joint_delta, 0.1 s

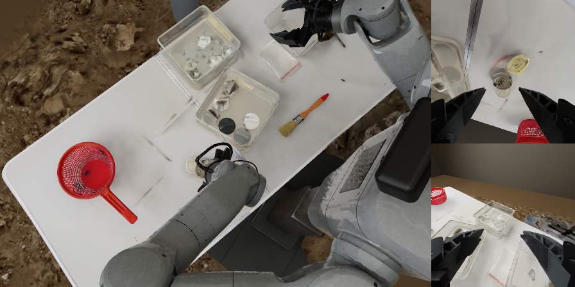R joints -118 -78 125 -135 -3 50 47, 359 -323 240, 79 16 -59, 24 -97 5, 79. L joints 3 -56 46 -121 38 29 -52, 308 92 72, 36 -5 -93, -18 98 -12, 67. Camera 204 206 1060, 13 -19 -97, -82 -57 0

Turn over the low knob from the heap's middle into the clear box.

L517484501532501493511501
